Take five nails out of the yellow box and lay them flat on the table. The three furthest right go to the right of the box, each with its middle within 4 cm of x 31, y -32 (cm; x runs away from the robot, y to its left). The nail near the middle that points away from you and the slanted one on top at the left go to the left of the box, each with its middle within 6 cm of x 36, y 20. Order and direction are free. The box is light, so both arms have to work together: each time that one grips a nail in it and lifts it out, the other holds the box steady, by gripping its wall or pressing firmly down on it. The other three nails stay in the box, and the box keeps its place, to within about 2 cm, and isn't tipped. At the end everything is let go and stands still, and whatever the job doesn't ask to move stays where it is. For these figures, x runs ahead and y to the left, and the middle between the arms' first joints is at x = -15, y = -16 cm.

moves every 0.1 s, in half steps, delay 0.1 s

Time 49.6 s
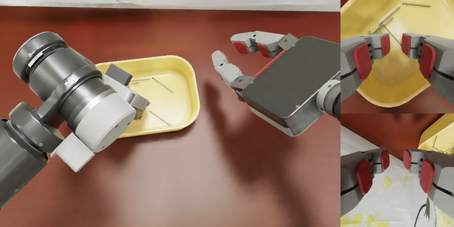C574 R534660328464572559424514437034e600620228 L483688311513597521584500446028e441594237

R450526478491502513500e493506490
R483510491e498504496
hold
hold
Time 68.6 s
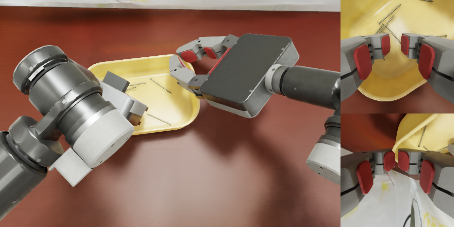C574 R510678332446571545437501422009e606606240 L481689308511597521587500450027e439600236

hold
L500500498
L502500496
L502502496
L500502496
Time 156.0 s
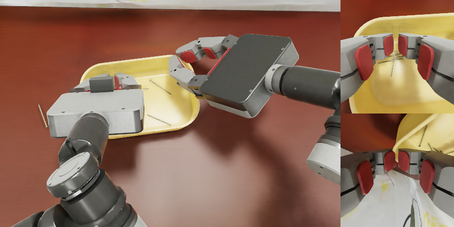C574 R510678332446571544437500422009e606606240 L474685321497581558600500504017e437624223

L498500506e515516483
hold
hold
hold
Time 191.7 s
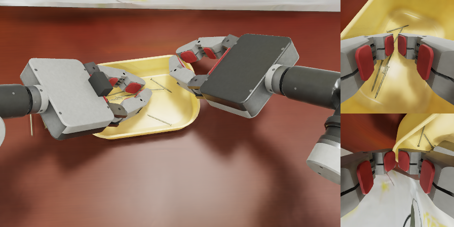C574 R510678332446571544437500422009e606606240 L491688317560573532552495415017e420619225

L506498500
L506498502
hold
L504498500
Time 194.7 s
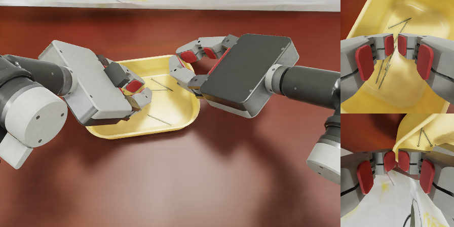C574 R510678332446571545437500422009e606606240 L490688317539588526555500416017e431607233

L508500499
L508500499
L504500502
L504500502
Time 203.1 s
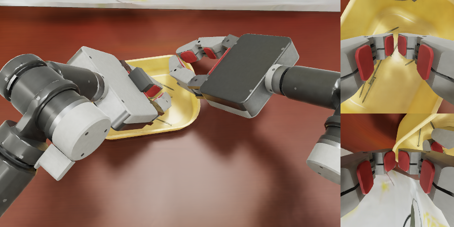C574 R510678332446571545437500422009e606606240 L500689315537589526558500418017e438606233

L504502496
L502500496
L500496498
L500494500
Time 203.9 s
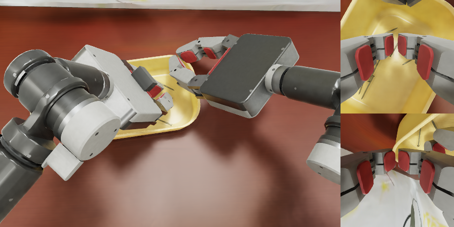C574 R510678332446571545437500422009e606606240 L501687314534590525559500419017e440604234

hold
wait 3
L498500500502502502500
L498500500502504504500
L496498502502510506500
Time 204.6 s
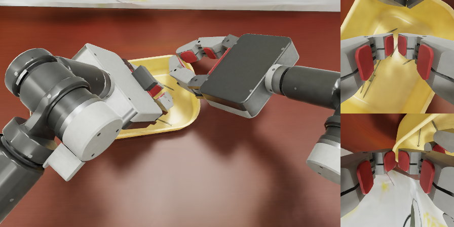C574 R510678332446571545437500422009e606606240 L501687314534591525559501419017e440604234

L494500502505514508500
L496498502507514508500
L496500502505514508500
L494500502505514508500
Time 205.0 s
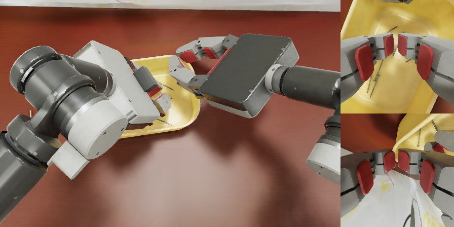C574 R510678332446571545437500422009e606606240 L500687314531592525551506414017e441602235

L494498502505516508500
L494500502505516508500
L494500502505514508500
L494500502505514508500
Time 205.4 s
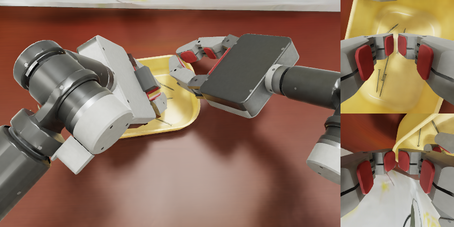C574 R510678332446571545437500422009e606606240 L498687315529593525540512409017e442599236

L494500504505514508500
L494500504505514508500
L494500502507514508500
L494502502507514508500
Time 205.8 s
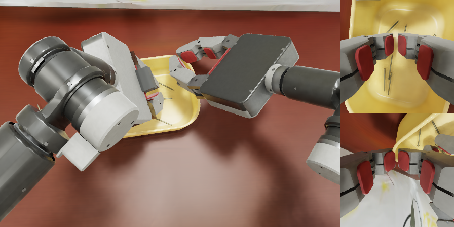C574 R510678332446571545437500422009e606606240 L497687315526593525530516406017e443597236

L494502504505516508500e500486504
L496502502502512506500e500484504
L496500502502506506500
hold
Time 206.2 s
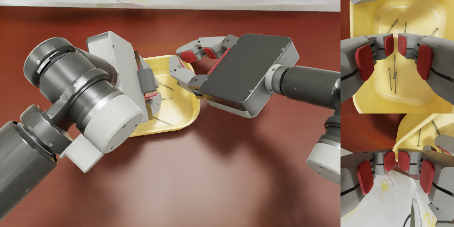C574 R510678332446571545437500422009e606606240 L496687316524594525520521404017e443595237

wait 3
L498502500
L498504500
hold
L500504500
L500504500
L500504500
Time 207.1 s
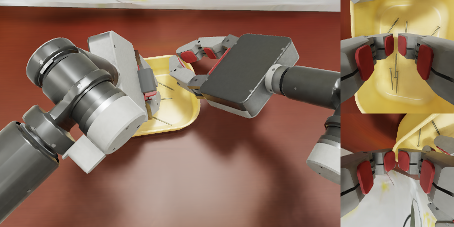C574 R510678332446571545437500422009e606606240 L496688316523594526518522404017e444595237

L500504500
L498504498
hold
hold
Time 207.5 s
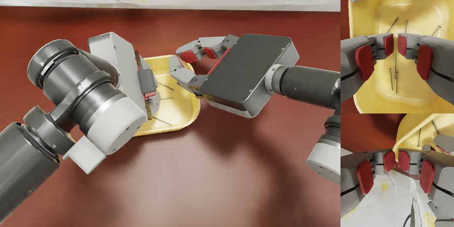C574 R510678332446571545437500422009e606606240 L496688316523594526518522404017e443596237

hold
hold
L500500500501502492500
L500498500501504486500
L496502498501504484500
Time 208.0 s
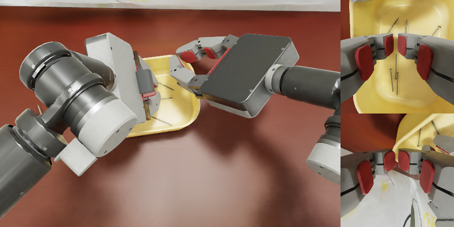C574 R510678332446571545437500422009e606606240 L496688316527593526518522404017e440598236

L496500500501502484500
L496500500501502484500
L498498500501504484500
L496500498501504484500
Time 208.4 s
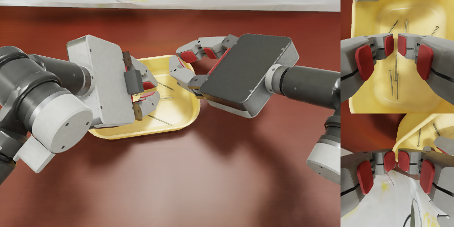C574 R510678332446571545437500422009e606606240 L495688316537589526518521404017e433603235

L496500500501502484500
L494500498501502484500
L496498498501502484500
L496502500499500492500
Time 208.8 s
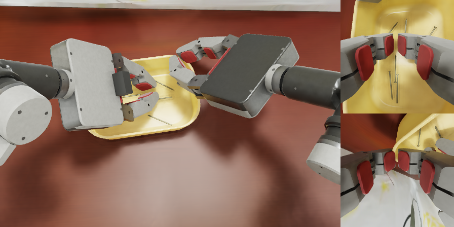C574 R510678332446571545437500422009e606606240 L495687316550583525517519403017e426607233

hold
hold
hold
hold
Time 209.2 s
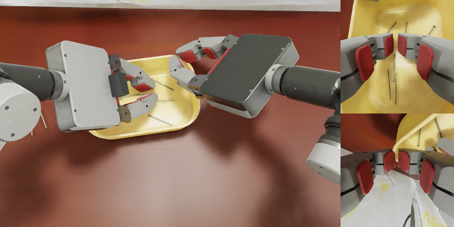C574 R510678332446571545437500422009e606606240 L495688316552582525518518403017e424608232

L498498500499496492500
L496498500499492484500
L492502501499490482500
L492502501499490484500
L496500500499494490500
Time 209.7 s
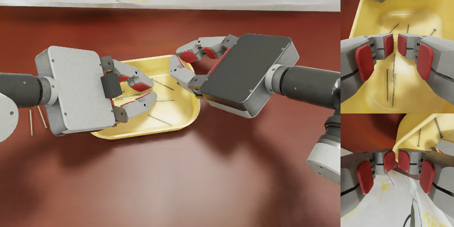C574 R510678332446571545437500422009e606606240 L494688316559576528525515404017e421612229

L496500500498488494500
L496500500496478498500
L496504498498480500500
L498502500498482498500
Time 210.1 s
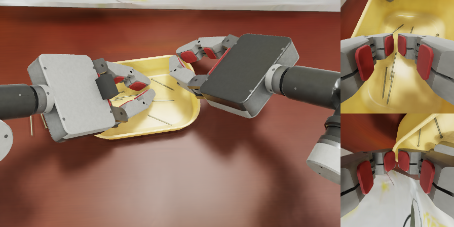C574 R510678332446571545437500422009e606606240 L493687317559574533536512408017e418618225

L496502500496480498500
L496502498496480498500
L498502498496480496500
L498502500498480498500
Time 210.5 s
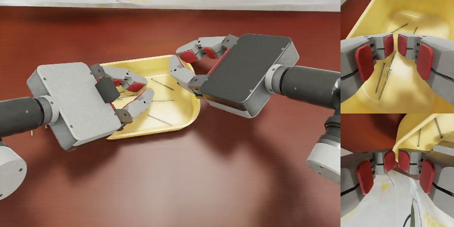C574 R510678332446571545437500422009e606606240 L492687317554574540550510414017e419624220

L498502498498480498500
L500502498498490498500
hold
hold
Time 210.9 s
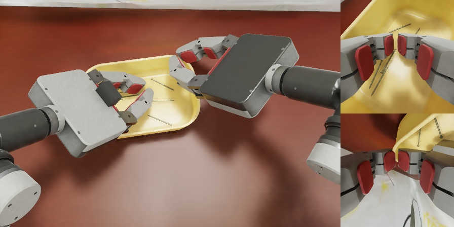C574 R510678332446571545437500422009e606606240 L491688317550574545561507421017e421629216

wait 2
L500494500498500502500
L502488500496498504500
L504488500497502508500
L506492498497508510500
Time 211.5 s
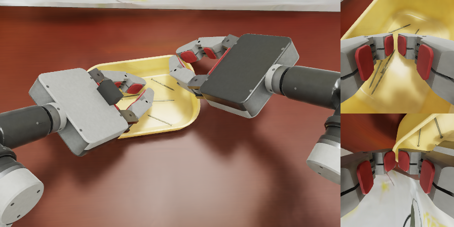C574 R510678332446571545437500422009e606606240 L491687316548576543560507421017e422627218

L508496499497510510500
L510500499497512512500
L510500497495512514500
L510498497495512514500
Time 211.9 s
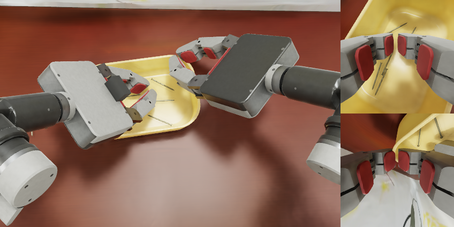C574 R510678332446571545437500422009e606606240 L493687316545581538554510417017e424622223

L512498497497514514500
L510500497497512512500
L510500497495512512500
L510500497495512514500
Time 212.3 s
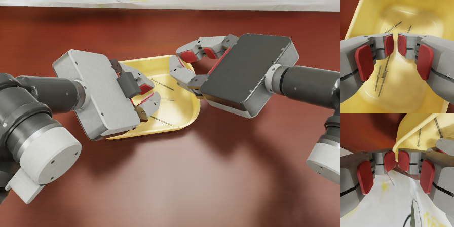C574 R510678332446571545437500422009e606606240 L495687315539587530544512411017e430612231

L506498500497512512500
L504500500499512512500
L502500500499510512500
L502500500497510512500
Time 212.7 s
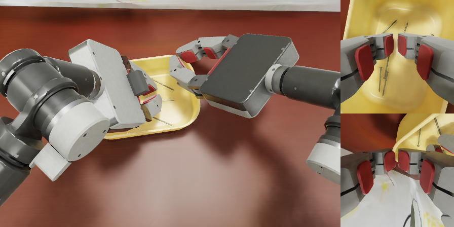C574 R510678332446571545437500422009e606606240 L496688314532591525534513407017e437603235

L502500502497508508500
L502498502498504506500
hold
hold
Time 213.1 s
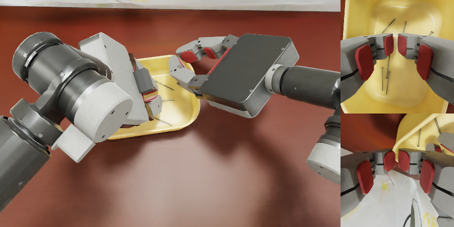C574 R510678332446571545437500422009e606606240 L497688314528594522529513405017e443595237

hold
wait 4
L498502502
L498502502
L500502502
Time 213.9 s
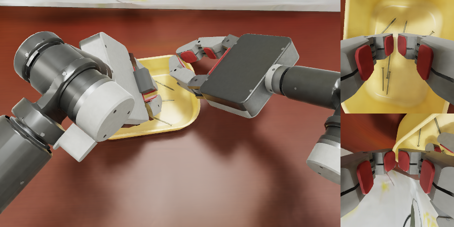C574 R510678332446571545437500422009e606606240 L496688314527594522529514405017e444594237

L500504500
Le492506501
L500502502
L498504502
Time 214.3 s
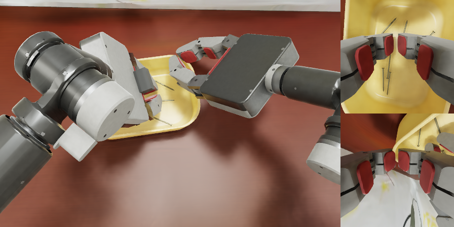C574 R510678332446571545437500422009e606606240 L496688314527594522529514405017e444594237

L500502500
L500502500
L500504500
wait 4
L500500498501502492500
L498498498503504484500
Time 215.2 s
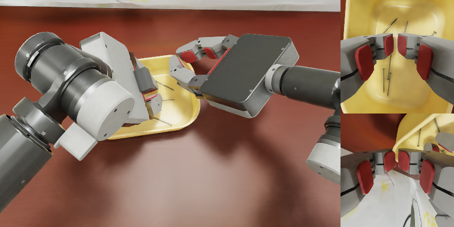C574 R510678332446571545437500422009e606606240 L496689315529593522528514405017e442595237

L494502500501502482500
L496500500501500482500
L496498500503500482500
L494500498503502482500
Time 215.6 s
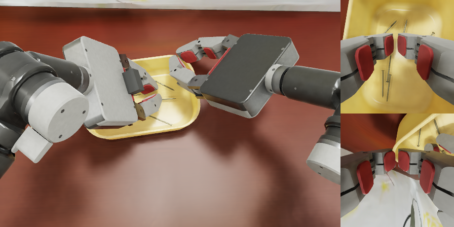C574 R510678332446571545437500422009e606606240 L496689315540589523528512405017e434602235

L494500498501502482500
L496500500501500482500
L498498502501500490500
hold
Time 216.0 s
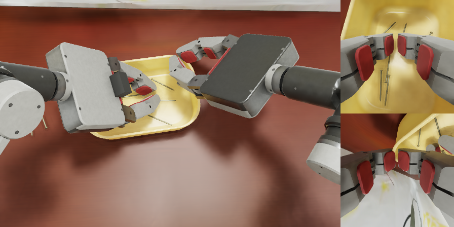C574 R510678332446571545437500422009e606606240 L496689314552582523528509404017e427607233

hold
hold
L500500500499500508500
L498502500499502514500
L500500500499502516500
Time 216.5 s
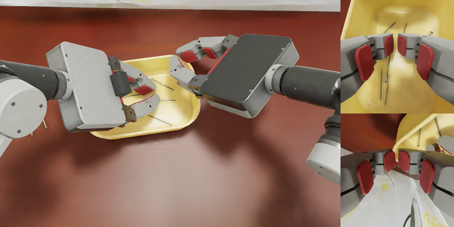C574 R510678332446571545437500422009e606606240 L496689314551583523528509405017e427607233

L500500500499500516500
L500502500499502518500
L500500500499502518500
L500498502499502510500
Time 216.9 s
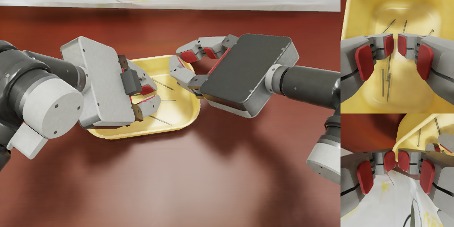C574 R510678332446571545437500422009e606606240 L496689314539589522526512404017e434601236

hold
Le496504498
Le494508498
Le494508498
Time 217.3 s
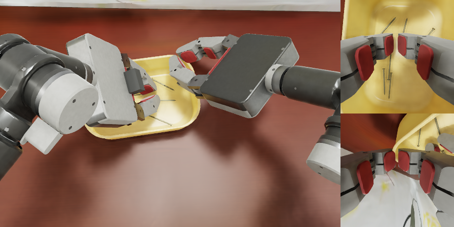C574 R510678332446571545437500422009e606606240 L495689314536591521525512404017e437598237

L500492500504500502500e490516495
L500486500506500504500e485524493
L500492500504502506500
L502496500505504508500
L506496502505506510500
